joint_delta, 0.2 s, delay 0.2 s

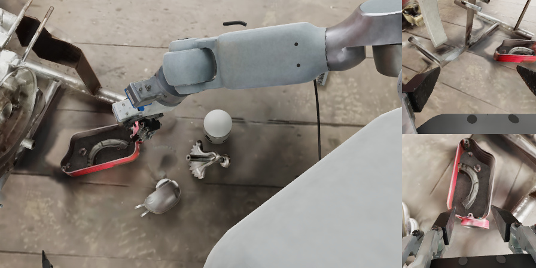R joints -26 60 -46 79 18 -29 -28, 427 22 98, 14 51 -85, 98 -20 5, 53. L joints 119 -59 -48 -115 -25 6 15, 305 333 235, 79 -21 -57, -27 -96 -1, 101. Camera 108 52 1194, 19 -14 -97, -60 -80 0

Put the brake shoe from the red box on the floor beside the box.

R494549491434493525510499
